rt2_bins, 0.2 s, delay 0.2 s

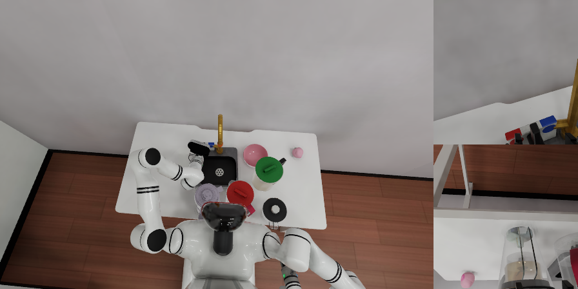R 29 -273 167, 82 8 -56, -9 100 0, 51. L 458 122 251, 73 -2 -69, -22 -95 -20, 57. Camera -23 16 1345, 42 2 -91, 5 -100 0

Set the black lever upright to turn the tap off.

1 128 128 128 128 128 128 40 128 128 128 128 128 128 23
